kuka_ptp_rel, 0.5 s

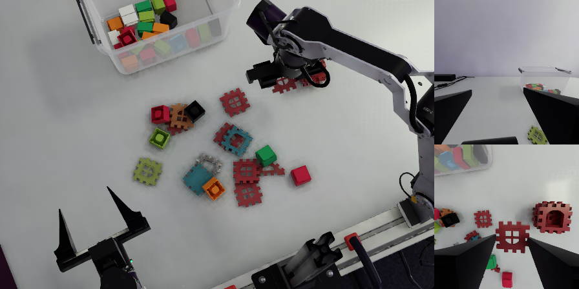R joints 25 111 83 -58 -1 30, 336 -134 101, 5 3 -100, -10 -99 -4, 52. L joints 4 1 1 -4 1 1, 239 304 196, 100 5 -7, 5 -100 -2, 88. Camera -57 186 1381, 24 -11 -96, -41 -91 0

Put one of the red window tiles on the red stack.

R: PTP_REL {A1 -10.07, A2 0.97, A3 0.23, A4 -1.90, A5 -0.45, A6 -8.37}
R: GRIP(34.1)
